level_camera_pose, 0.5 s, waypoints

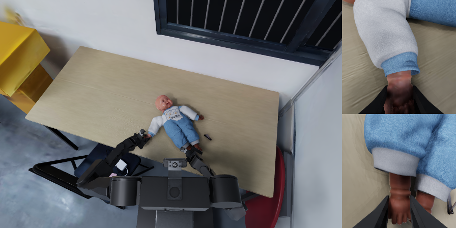R 112 1287 455, -10 73 67, 57 -51 64, 27. L -192 1299 560, 60 58 55, 68 0 -74, 30. Camera 1321, -2 87 50, 100 2 0
R528822364490573567557449564027 L452825390560558555568500426030

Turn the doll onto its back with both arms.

R526821390474573563539448576022 L446824395545558568584500445026
